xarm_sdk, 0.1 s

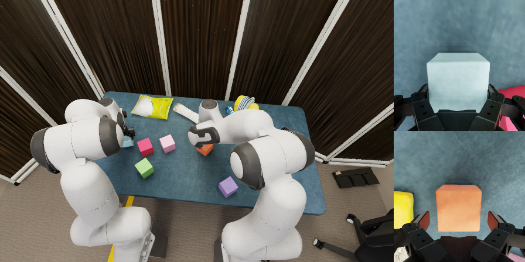R 497 -46 89, 0 1 -100, -82 58 0, 85. L 487 415 63, 0 0 -100, 27 -96 0, 66. Camera -86 -36 1099, 54 4 -84, 8 -100 1
right.set_servo_cartesian([496.6, -45.5, 89.4, 179.9, 0.4, -125.3])
right.set_gripper_position(849)
left.set_servo_cartesian([487.4, 415.1, 62.8, -180.0, -0.2, 15.7])
left.set_gripper_position(660)

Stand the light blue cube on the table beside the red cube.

right.set_servo_cartesian([496.6, -45.6, 89.3, 179.9, 0.4, -125.3])
left.set_servo_cartesian([491.7, 414.4, 61.6, -180.0, -0.3, 15.5])
left.set_gripper_position(259)
